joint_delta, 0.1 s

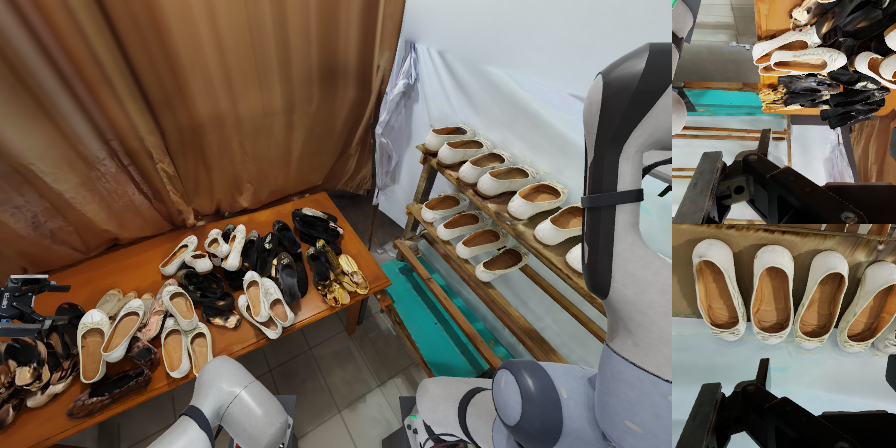R joints -3 -25 -6 -64 -27 63 30, 260 -460 806, 27 -41 -87, 83 56 0, 88. L joints -37 -63 72 -85 14 63 89, 174 693 465, 36 -61 -71, 86 51 0, 88. Camera -129 70 1092, 68 -2 -73, 0 -100 3

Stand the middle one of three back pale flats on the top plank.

R500495502493500504503501
